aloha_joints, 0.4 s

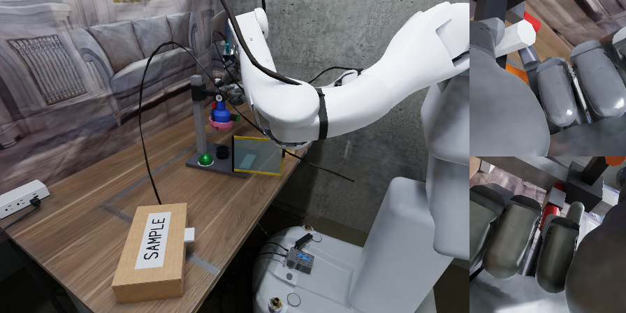R joints -25 -26 -31 -57 39 24 45, 621 -42 261, -24 97 10, -94 -26 21, 38, tips -44 -137 236, -43 -187 237, -13 -140 136, 7 -140 130, 21 -146 122. L joints 8 48 35 -119 91 -58 -10, 603 73 322, 90 17 -39, 18 -98 0, 16, tips -56 157 217, -57 182 217, -25 149 130, -6 151 126, 10 156 118. Camera 98 807 546, 44 -74 -51, -86 -51 0
[0.131, 0.846, 0.607, -2.083, 1.581, -1.006, -0.172, 0.17, -0.056, 0.157, 0.217, -0.057, 0.182, 0.217, -0.025, 0.149, 0.130, -0.006, 0.151, 0.126, 0.010, 0.156, 0.118, -0.437, -0.453, -0.533, -0.996, 0.674, 0.412, 0.792, 0.40, -0.044, -0.137, 0.236, -0.043, -0.187, 0.237, -0.013, -0.140, 0.136, 0.007, -0.140, 0.130, 0.021, -0.146, 0.122]

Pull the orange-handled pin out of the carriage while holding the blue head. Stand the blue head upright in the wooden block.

[0.137, 0.844, 0.612, -2.079, 1.586, -1.002, -0.168, 0.00, -0.056, 0.157, 0.217, -0.057, 0.181, 0.217, -0.025, 0.149, 0.130, -0.006, 0.151, 0.126, 0.010, 0.156, 0.118, -0.446, -0.418, -0.531, -0.912, 0.655, 0.599, 0.863, 0.43, -0.044, -0.138, 0.236, -0.042, -0.186, 0.236, -0.013, -0.140, 0.136, 0.007, -0.140, 0.130, 0.021, -0.146, 0.122]
